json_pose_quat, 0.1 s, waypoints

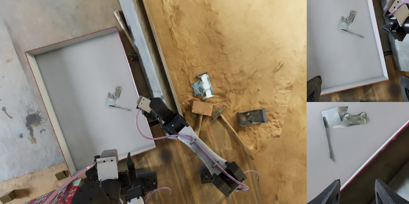R 423 158 144, 29 54 -79, 85 -52 -4, 39. L 269 276 412, 44 -2 -90, 2 -100 3, 90. Camera 475 166 904, -6 -7 -100, -9 -99 8
{"right": {"position": [0.423, 0.158, 0.144], "rotation": [0.177, -0.828, -0.458, -0.271], "gripper": 0.039}, "left": {"position": [0.269, 0.276, 0.412], "rotation": [0.013, 0.974, 0.015, 0.227], "gripper": 0.090}}

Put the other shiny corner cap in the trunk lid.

{"right": {"position": [0.429, 0.114, 0.176], "rotation": [0.165, -0.847, -0.417, -0.285], "gripper": 0.040}}
